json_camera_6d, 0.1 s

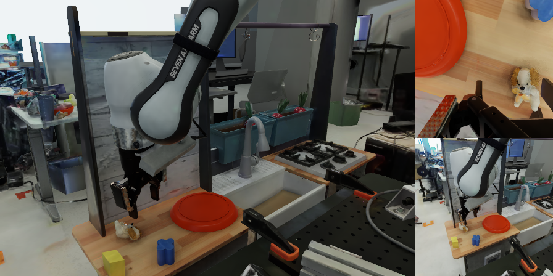R -146 159 691, 1 90 44, -52 38 -76, 71. Camera 454, 0 -95 -32
{"arm": {"position": [-0.146, 0.159, 0.691], "rotation": [0.855, 0.220, -0.471, -0.519, 0.383, -0.764], "gripper": 0.071}}

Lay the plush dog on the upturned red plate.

{"arm": {"position": [-0.172, 0.164, 0.689], "rotation": [0.843, 0.275, -0.463, -0.533, 0.310, -0.787], "gripper": 0.071}}
